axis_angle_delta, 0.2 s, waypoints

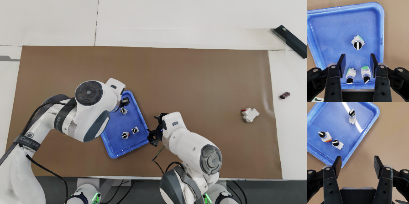R 445 -2 211, 25 40 -88, 86 -51 1, 62. L 527 169 168, 0 1 -100, 32 -95 -1, 45. Camera 448 7 870, 15 -2 -99, 1 -100 2

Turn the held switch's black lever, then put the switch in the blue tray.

done
